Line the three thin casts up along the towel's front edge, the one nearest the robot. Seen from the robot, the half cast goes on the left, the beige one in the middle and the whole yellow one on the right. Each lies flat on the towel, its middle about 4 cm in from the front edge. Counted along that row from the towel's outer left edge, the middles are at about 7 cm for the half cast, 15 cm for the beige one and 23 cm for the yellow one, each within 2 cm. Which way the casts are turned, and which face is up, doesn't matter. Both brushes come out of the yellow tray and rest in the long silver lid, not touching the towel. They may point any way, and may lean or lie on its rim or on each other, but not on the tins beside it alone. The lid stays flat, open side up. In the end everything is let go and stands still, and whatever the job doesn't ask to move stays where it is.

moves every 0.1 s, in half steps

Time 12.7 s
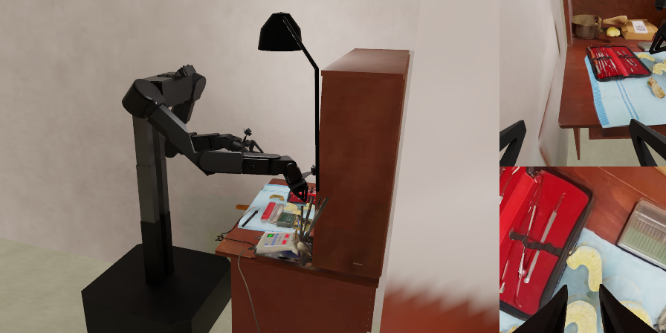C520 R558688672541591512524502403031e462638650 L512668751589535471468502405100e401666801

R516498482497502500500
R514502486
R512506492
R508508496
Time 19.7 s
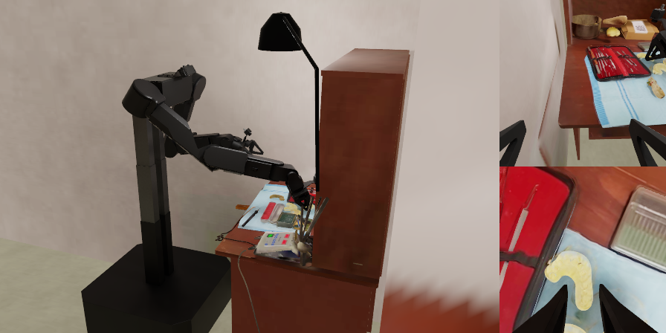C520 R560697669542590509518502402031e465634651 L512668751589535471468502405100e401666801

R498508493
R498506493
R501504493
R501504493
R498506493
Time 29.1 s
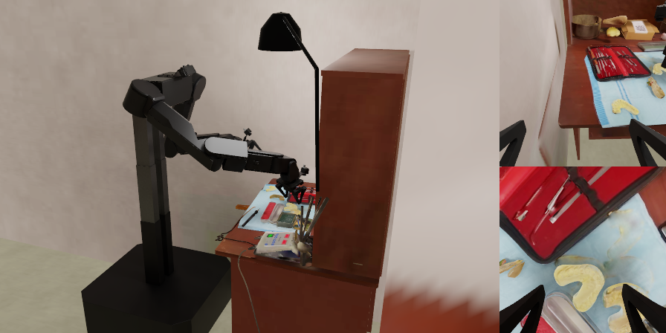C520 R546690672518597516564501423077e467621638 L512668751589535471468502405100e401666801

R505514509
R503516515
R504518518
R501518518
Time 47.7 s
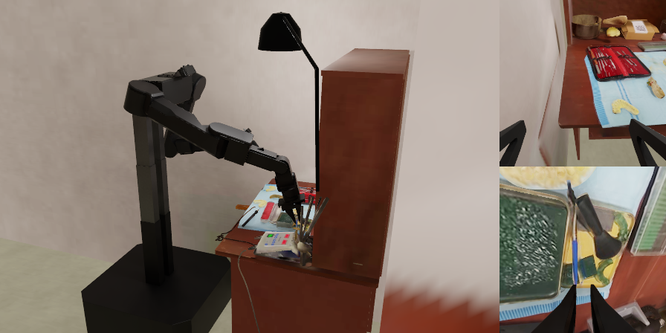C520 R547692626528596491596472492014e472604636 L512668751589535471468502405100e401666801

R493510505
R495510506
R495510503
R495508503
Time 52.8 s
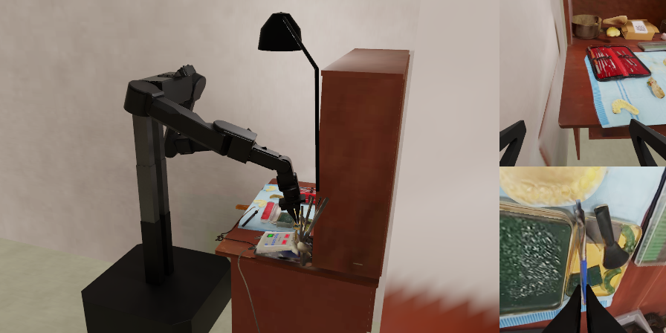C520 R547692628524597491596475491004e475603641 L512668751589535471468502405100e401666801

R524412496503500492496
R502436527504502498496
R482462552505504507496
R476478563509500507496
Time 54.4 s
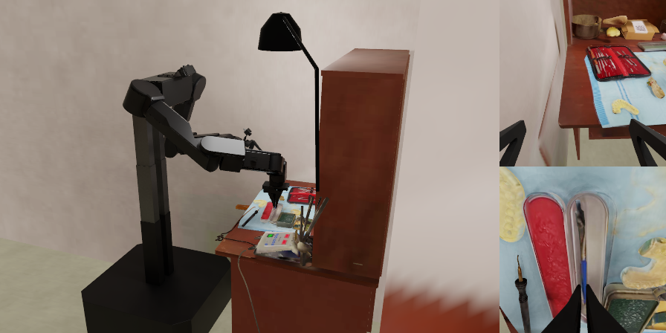C520 R527691657498600494598501478004e465617631 L512668751589535471468502405100e401666801

R507512498
R503512492
R504506495
R505504497
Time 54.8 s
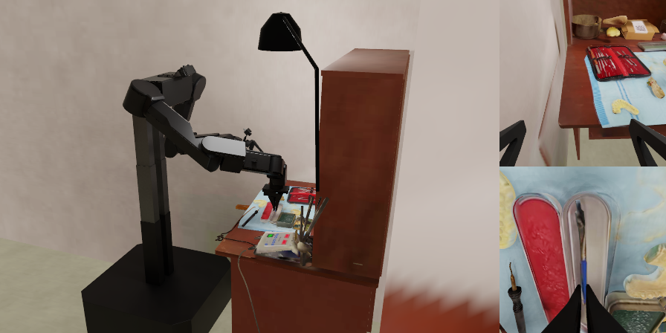C520 R527694657498600494597501478004e466618633 L512668751589535471468502405100e401666801

R505506497
R505508497
R504504495
R504498495
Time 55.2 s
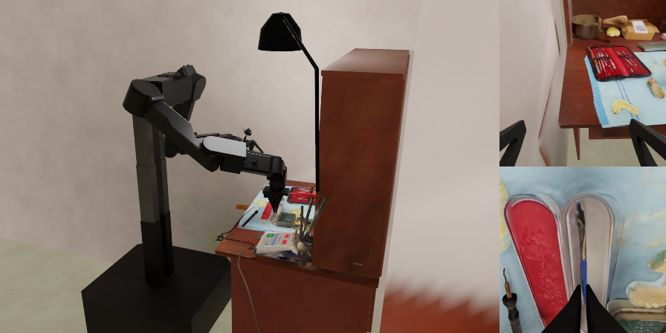C520 R527696657498600494598501478004e466618634 L512668751589535471468502405100e401666801

R505494497
R505494497501502498514
R507494495501502498509
R505494497498500499507
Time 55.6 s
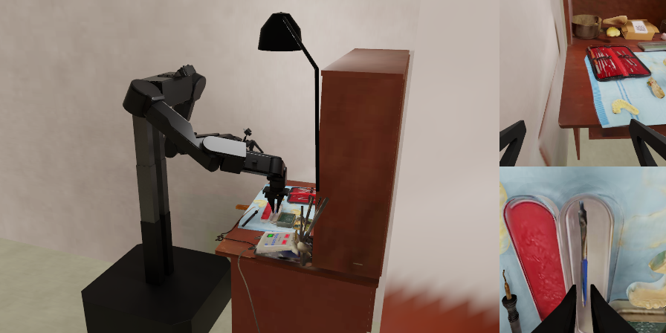C520 R527696657498600495597501477014e466618634 L512668751589535471468502405100e401666801

R504494495
R505492497
R506494499
R503496500
R503496500
R502496501
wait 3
R504480498
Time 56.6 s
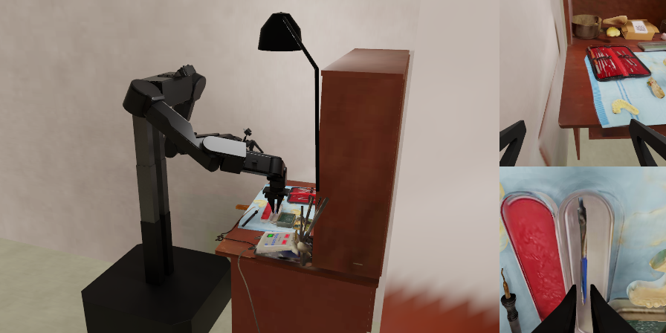C520 R527696656497600493597501477013e466618633 L512668751589535471468502405100e401666801

R507462498
R510436503
R510418497
R532442479500490487500
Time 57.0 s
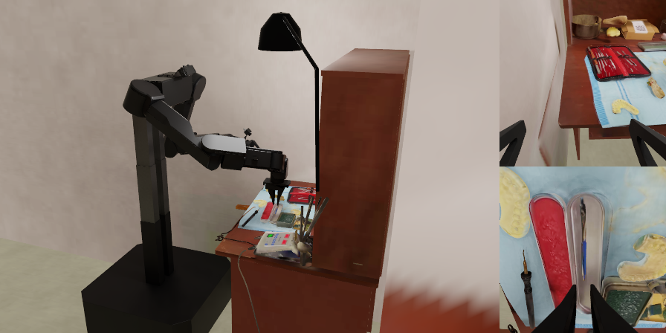C520 R528686657498600493598500479013e466615631 L512668751589535471468502405100e401666801

R552474467499476479500
R557488463496474482508
R557494461494476482508
R557494466494476482506
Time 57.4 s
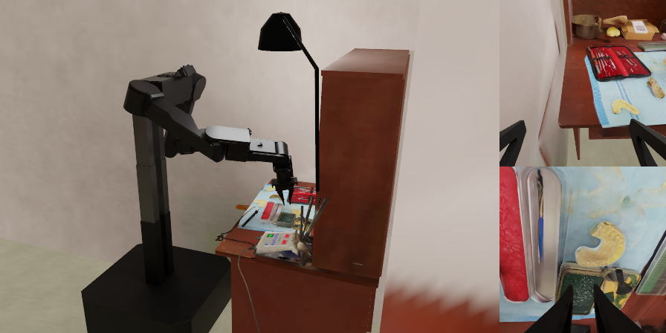C520 R540684650515599493599485499020e470606632 L512668751589535471468502405100e401666801

R554496464491474483500
R552498460491476483500
R547498463492478484500
R531498471492486491500
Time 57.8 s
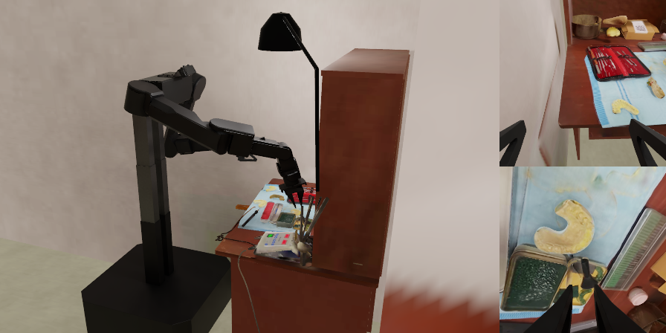C520 R549684644528596493595473517021e473600636 L512668751589535471468502405100e401666801

R521508476494492495500
R522516485496492492500
R517520485497494495500
R510522485497494498500
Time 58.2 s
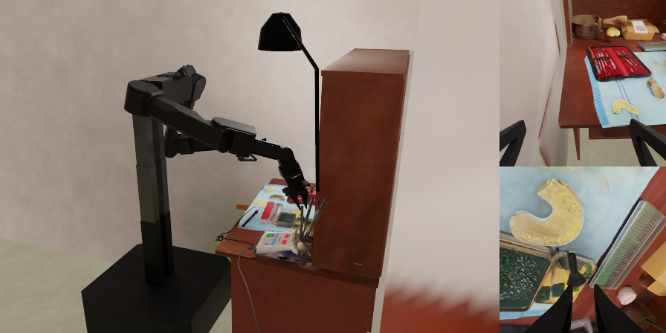C520 R554685641534594494592468524021e475600639 L512668751589535471468502405100e401666801

R506520487
R499522494
R495526496
R490532500
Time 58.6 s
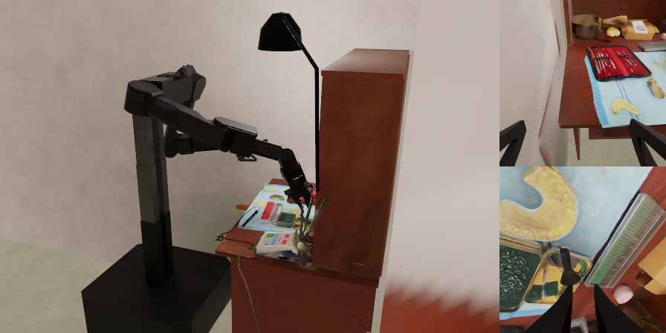C520 R556686640536593493591467525021e476600642 L512668751589535471468502405100e401666801

R488536498
R490532500
R492522501
R492518501
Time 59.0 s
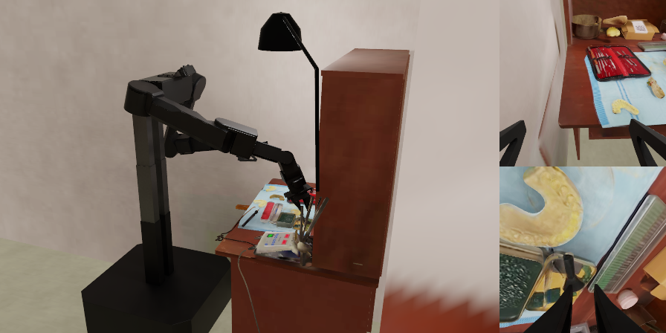C520 R556688640535593493591468525021e477602644 L512668751589535471468502405100e401666801

R490516500
R490516500
R490516500
R490516503
R492514501
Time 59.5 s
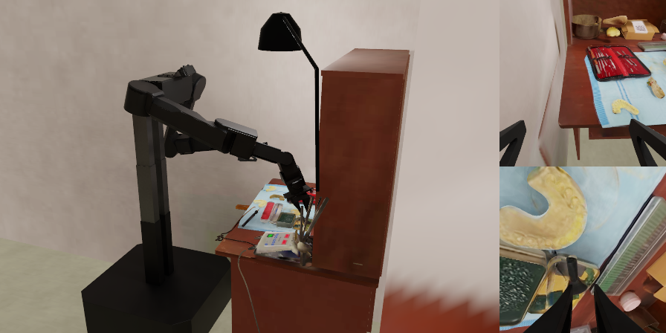C520 R555690640534594493592468524021e477602644 L512668751589535471468502405100e401666801

R496508499
hold
hold
hold
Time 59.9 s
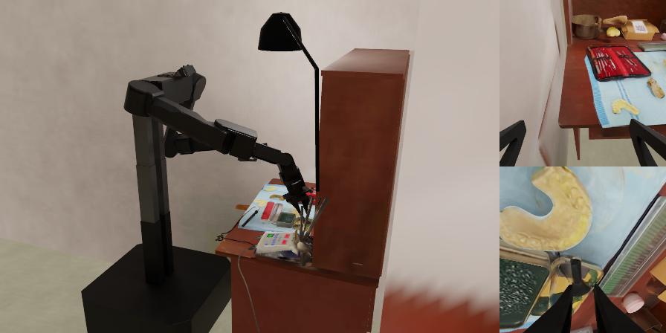C520 R555691640534594493592469524021e477603644 L512668751589535471468502405099e401666801

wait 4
R499502504
R498506506
R495512506
R494518508
R497516508
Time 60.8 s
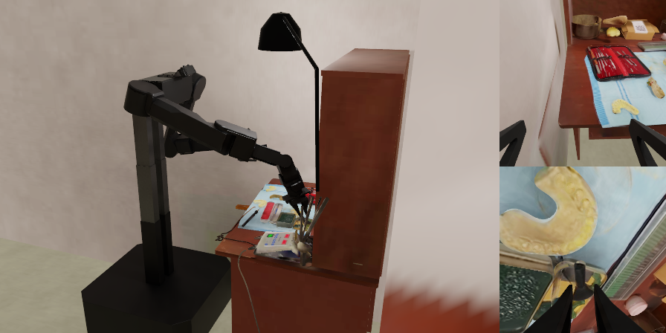C520 R554692640534594492592469524021e476604644 L512668751589535471468502405099e401666801

R499514504
R502514501
R498512499
R497514495
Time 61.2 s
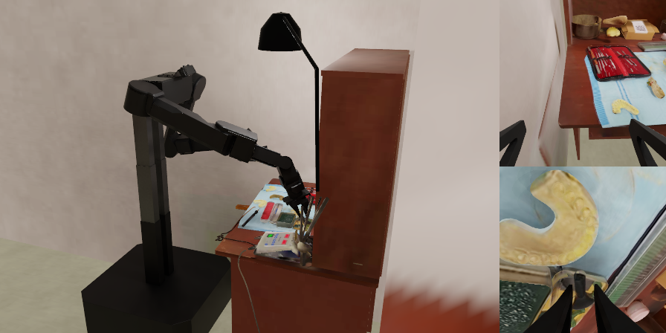C520 R555694641534594493592468524021e477605647 L512668751589535471468502405099e401666801

R500512497
R500508497
R498506499
R497506498500500500479
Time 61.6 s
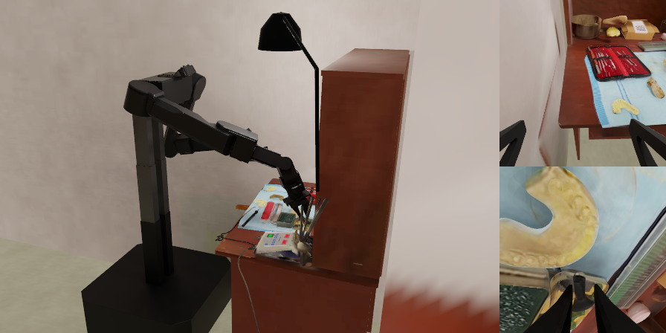C520 R555695641534594493592468524021e478606649 L512668751589535471468502405099e401666801

R497506498500500500479
R496506499500500500491
R496506499500500500492
R494506501502500501492
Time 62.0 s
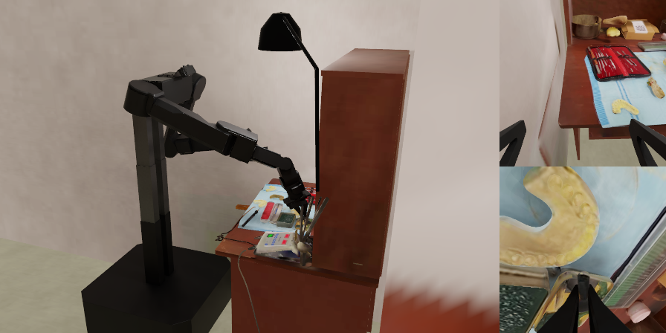C520 R555695640535593492592468524009e478606649 L512668751589535471468502405099e401666801

R496504502502500501492
R496504499
R497504500
R497504500
R497504500
R497504500
R497504500
R497502500
R497502500
R503494500
R507486498
